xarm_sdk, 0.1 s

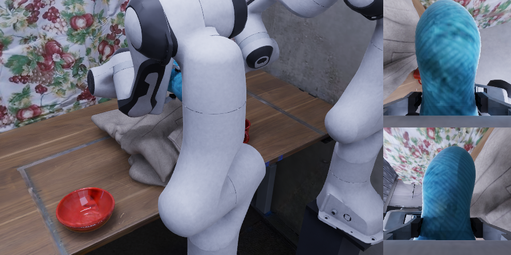R 478 -35 308, 38 88 -29, 0 -31 -95, 70. L 482 27 310, 0 -96 -28, 0 -28 96, 78. Camera -455 628 856, 69 -49 -54, -58 -82 0
right.set_servo_cartesian([478.5, -35.0, 307.9, -106.8, -6.5, -21.4])
right.set_gripper_position(761)
left.set_servo_cartesian([482.0, 27.5, 310.1, 106.4, 0.1, 0.2])
left.set_gripper_position(849)

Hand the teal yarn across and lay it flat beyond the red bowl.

right.set_servo_cartesian([479.3, -31.6, 311.0, -106.1, -6.6, -20.9])
right.set_gripper_position(345)
left.set_servo_cartesian([480.2, 11.3, 301.5, 107.0, 0.2, -0.3])
left.set_gripper_position(845)
